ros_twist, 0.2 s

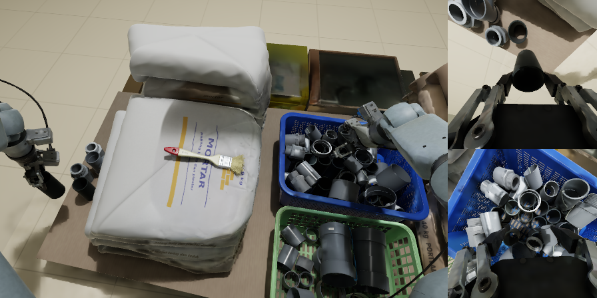R 678 -348 211, 24 17 -95, 57 -82 0, 92. L 412 644 223, -8 16 -98, -87 -49 0, 58. Camera 110 -5 1036, 53 8 -84, 14 -99 0

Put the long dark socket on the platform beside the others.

right_twist: {linear: {x: 0.000, y: 0.003, z: -0.008}, angular: {x: 0.00, y: 0.00, z: 0.00}}
right_gripper: {position: 0.089}
left_twist: {linear: {x: -0.004, y: -0.002, z: -0.010}, angular: {x: 0.00, y: 0.00, z: 0.00}}
left_gripper: {position: 0.017}
